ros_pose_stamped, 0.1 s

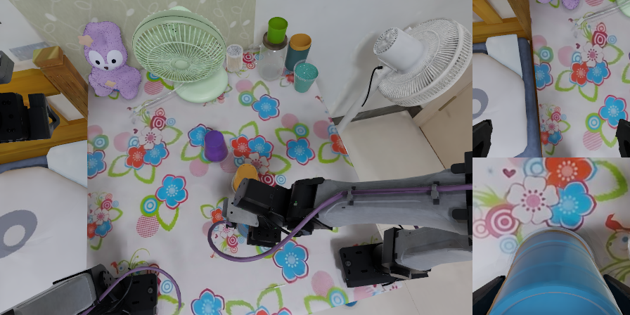R 121 -23 44, 10 31 -95, 98 -21 3, 68. L 280 360 324, 49 2 -87, 0 -100 -2, 90. Camera -7 35 715, 42 -5 -91, -12 -99 0
right_pose: {position: {x: 0.1213, y: -0.0229, z: 0.0437}, orientation: {x: -0.767, y: -0.621, z: -0.137, w: 0.091}}
right_gripper: {position: 0.0679}
left_pose: {position: {x: 0.2800, y: 0.3601, z: 0.3239}, orientation: {x: -0.968, y: 0.001, z: -0.251, w: 0.011}}
left_gripper: {position: 0.0896}

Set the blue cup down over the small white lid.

right_pose: {position: {x: 0.1189, y: 0.0112, z: 0.0426}, orientation: {x: -0.677, y: -0.716, z: -0.117, w: 0.122}}
right_gripper: {position: 0.0646}
